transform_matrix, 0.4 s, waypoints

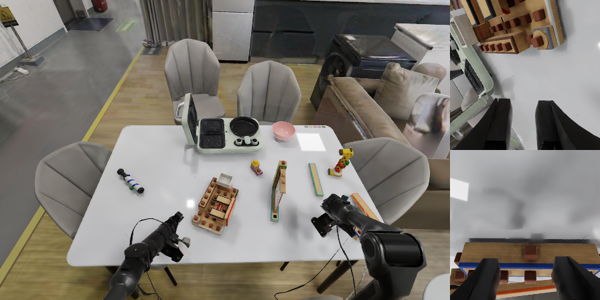R 311 -411 55, 15 -52 -84, 95 31 -2, 41. L 281 220 132, 75 -30 -59, -38 54 -75, 17. Camera -74 79 875, 69 -4 -73, -3 -100 2
right matrix: -0.270 0.951 0.153 0.311 0.795 0.310 -0.522 -0.411 -0.543 -0.020 -0.839 0.055; gripper: 0.041
left matrix: -0.548 -0.376 0.747 0.281 -0.783 0.544 -0.300 0.220 -0.294 -0.750 -0.593 0.132; gripper: 0.017

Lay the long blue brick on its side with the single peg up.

right matrix: -0.255 0.952 0.169 0.317 0.803 0.305 -0.511 -0.412 -0.539 0.005 -0.843 0.058
left matrix: -0.547 -0.376 0.748 0.282 -0.785 0.542 -0.300 0.220 -0.293 -0.751 -0.592 0.132
